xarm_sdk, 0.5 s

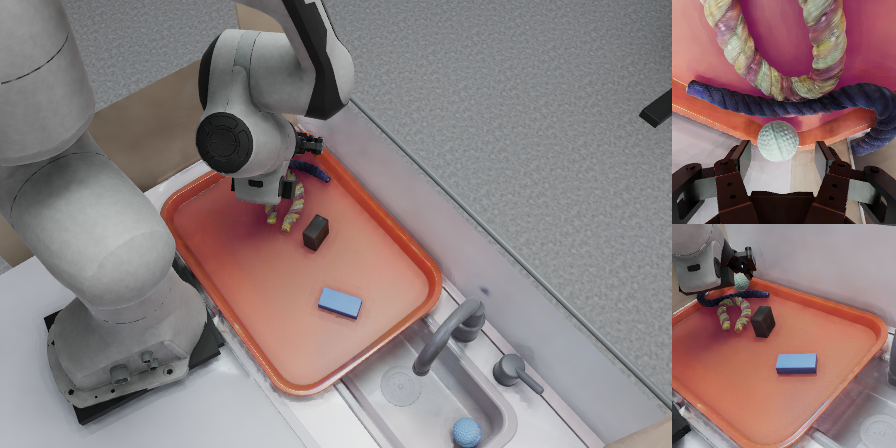R 315 179 48, 44 45 -77, -76 65 -5, 56. Camera 74 -398 845, 25 43 -87, 87 -49 0
arm.set_servo_cartesian([314.9, 179.4, 47.8, -176.2, 39.2, -128.5])
arm.set_gripper_position(563)

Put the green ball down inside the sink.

arm.set_servo_cartesian([322.4, 179.5, 34.8, -175.3, 38.6, -128.2])
arm.set_gripper_position(564)
